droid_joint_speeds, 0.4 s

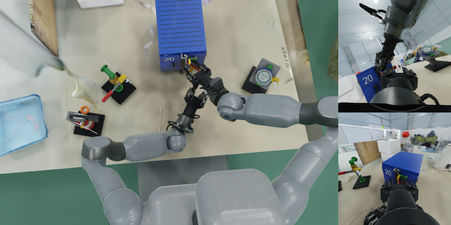R joints 27 44 -92 110 95 7 34, 584 -32 167, 75 43 -50, 50 -87 0, 44. L joints 17 -64 73 -87 -18 -6 -60, 514 -96 140, 85 -50 15, -38 -78 -49, 44. Camera 109 85 1492, 20 -1 -98, -8 -100 0

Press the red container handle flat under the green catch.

[0.00, 0.00, 0.00, 0.00, 0.00, 0.00, 0.00, 0.50, -0.05, -0.25, -0.14, 0.35, -0.10, -0.05, 0.20, 0.50]
